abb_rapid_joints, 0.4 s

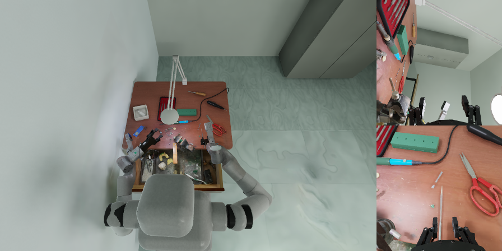R joints 17 39 -35 -122 89 50 -63, 441 -153 60, 65 14 -75, 20 -98 -1, 28. L joints 14 11 -13 -115 -137 42 29, 430 142 165, 73 -68 4, 14 20 97, 69. Camera 25 -49 1140, 43 1 -90, 1 -100 -1
T_ROB_R: MoveAbsJ [17.1,38.9,-35.2,-122.1,88.9,49.9,-63.1], vmax, fine, tool0;
T_ROB_R: g_MoveTo 27.7;
T_ROB_L: MoveAbsJ [14.2,11.3,-12.5,-115.1,-136.8,41.8,29.2], vmax, fine, tool0;
T_ROB_L: g_MoveTo 68.6;

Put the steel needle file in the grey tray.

T_ROB_R: MoveAbsJ [17.7,37.9,-37.4,-119.3,85.1,48.7,-60.0], vmax, fine, tool0;
T_ROB_R: g_MoveTo 19.8;
T_ROB_L: g_MoveTo 70.0;
